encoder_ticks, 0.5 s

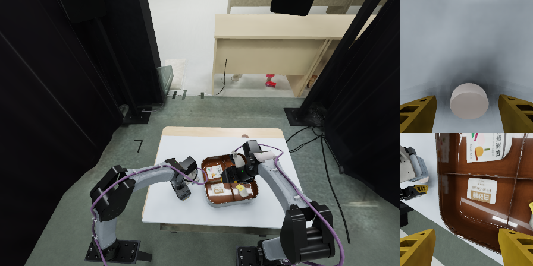R joints 10 88 66 -59 -29 1, 275 -178 142, 5 50 -86, 22 -85 -48, 59. L joints -44 117 77 -49 1 11, 266 51 18, 1 -3 -100, -82 -57 0, 58. Camera -46 -70 870, 63 4 -78, 4 -100 -2
2161,3054,2798,1379,1714,2054,59,1548,3378,2924,1494,2055,2175,58

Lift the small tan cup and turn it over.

2160,3030,2793,1399,1625,2075,59,1546,3383,2917,1506,2054,2175,59
